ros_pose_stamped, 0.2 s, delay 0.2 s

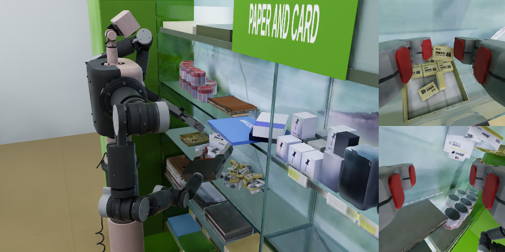R 435 -52 115, 68 73 7, -70 67 -24, 106. L 507 286 84, 78 -28 -56, -27 -96 11, 40. Camera -225 -1331 744, 35 87 -34, 93 -38 0
right_pose: {position: {x: 0.4349, y: -0.0523, z: 0.1145}, orientation: {x: -0.346, y: 0.586, z: 0.209, w: 0.702}}
right_gripper: {position: 0.1058}
left_pose: {position: {x: 0.5066, y: 0.2863, z: 0.0842}, orientation: {x: 0.879, y: -0.097, z: 0.454, w: 0.110}}
left_gripper: {position: 0.0397}

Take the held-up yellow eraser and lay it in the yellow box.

right_pose: {position: {x: 0.4375, y: -0.0512, z: 0.1312}, orientation: {x: -0.457, y: 0.504, z: 0.111, w: 0.725}}
right_gripper: {position: 0.1060}
left_gripper: {position: 0.0392}
